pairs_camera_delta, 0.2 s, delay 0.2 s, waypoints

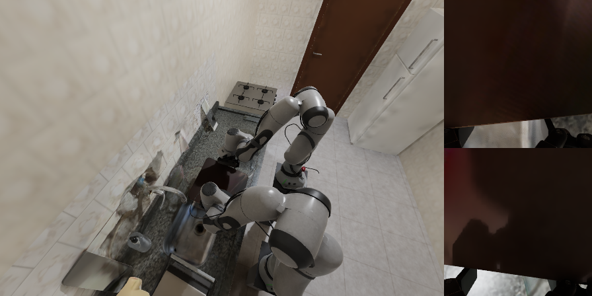R 49 139 1249, -5 67 74, -95 -27 18, 83. L -64 389 1049, -1 59 81, 94 29 -20, 80. Camera 1150, 1 -64 -77

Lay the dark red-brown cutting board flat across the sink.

R: position x=-20 y=+51 z=-37 rotation rx=-1.2 ry=-2.1 rz=+0.8 grip=-1 | L: position x=+1 y=-11 z=+0 rotation rx=+1.4 ry=+1.6 rz=+0.2 grip=+1
